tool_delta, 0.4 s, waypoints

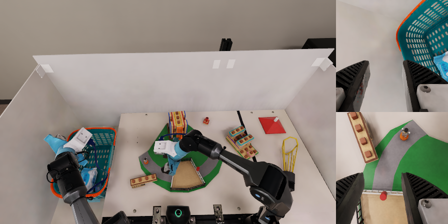R -25 762 317, -43 90 3, 11 2 99, 50. L -412 623 339, -47 61 63, 60 75 -28, 43. Camera 905, -1 78 63, 100 1 0

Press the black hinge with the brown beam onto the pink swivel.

R582450562511506476499 L500500500500500500501
